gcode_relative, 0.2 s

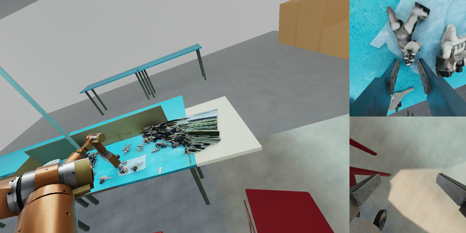R 575 -423 -230, 43 1 -90, 0 -100 -1, 84. L 372 920 20, 0 0 -100, 5 -100 0, 25. Base. Head 43 41. Camera 286 28 698, 52 67 -54, 60 -73 -33

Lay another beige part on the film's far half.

T2 G91 G1 X0.4 Y-0.8 Z16.6 A0.0 B0.0 C-0.1 S24.4
